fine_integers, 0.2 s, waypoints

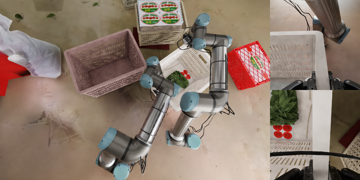R 742 -557 299, 5 -18 -98, 96 29 -1, 27. L 409 -198 313, -65 -19 -74, -29 96 1, 27. Camera 354 81 1186, 19 -9 -98, -35 -94 2
74208,-55729,29941,17771,24047,-1721,2654,40862,-19775,31343,3606,-23767,1274,2684

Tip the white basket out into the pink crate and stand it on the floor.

72616,-54680,31616,17819,23836,-1532,0,39473,-18540,32755,3493,-24019,1292,40
